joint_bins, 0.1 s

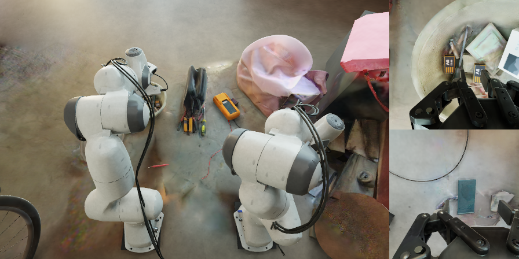R joints -83 -29 52 -166 37 140 80, 255 -470 113, -1 0 -100, 56 -83 -1, 80. L joints -1 22 3 -116 -2 139 -8, 607 279 105, 2 0 -100, -16 99 0, 31. Camera -120 32 1117, 46 -1 -89, -1 -100 1

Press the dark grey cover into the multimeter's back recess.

127 127 129 128 129 128 127 232 128 120 129 120 129 130 129 89
